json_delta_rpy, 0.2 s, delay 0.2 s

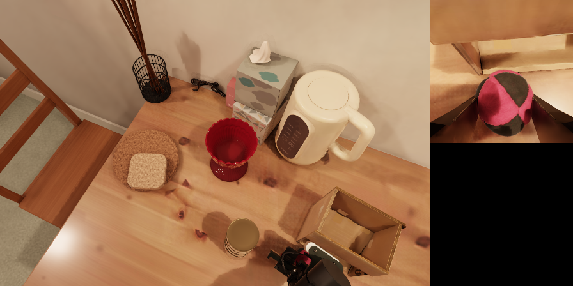R 445 -178 47, 57 -13 -81, -22 -97 0, 46. Camera 313 -6 784, 42 17 -89, 37 -93 -1

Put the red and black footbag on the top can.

{"arm": {"position": {"x": -5.6, "y": 6.1, "z": 35.8}, "rotation": {"roll": 0.0, "pitch": -0.3, "yaw": 3.1}, "grip": 0.01}}
